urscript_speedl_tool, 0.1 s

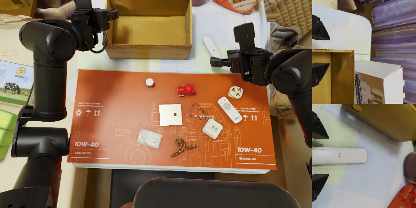R 257 743 374, -21 82 53, 93 0 37, 66. L -184 645 503, 2 70 72, 100 0 -3, 44. Camera 776, 0 97 24, 100 0 0

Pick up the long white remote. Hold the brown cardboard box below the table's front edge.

speedl(in_tool([-0.004, 0.001, 0.010, 0.00, 0.00, 0.00]), a=5) # right
rq_move(100) # right
speedl(in_tool([-0.017, 0.002, 0.019, 0.00, 0.00, 0.00]), a=5) # left
rq_move(155) # left
